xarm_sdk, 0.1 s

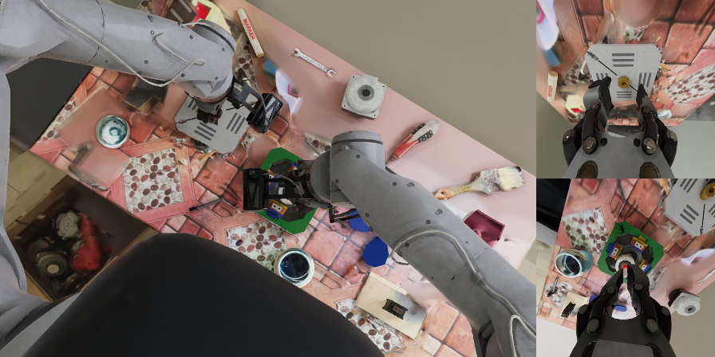R 324 41 125, -19 30 -94, 83 55 1, 7. L 391 247 70, -1 -5 -100, -100 -5 2, 40. Camera 198 8 1078, 13 8 -99, 54 -84 0
right.set_servo_cartesian([324.4, 40.9, 125.4, 179.5, -20.5, 123.7])
right.set_gripper_position(47)
left.set_servo_cartesian([390.8, 247.3, 69.6, 179.1, -2.6, -87.0])
left.set_gripper_position(279)

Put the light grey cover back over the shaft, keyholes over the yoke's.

right.set_servo_cartesian([328.1, 44.9, 121.4, 179.6, -20.6, 123.3])
right.set_gripper_position(0)
left.set_servo_cartesian([391.2, 255.8, 64.6, 179.5, -1.1, -87.0])
left.set_gripper_position(273)
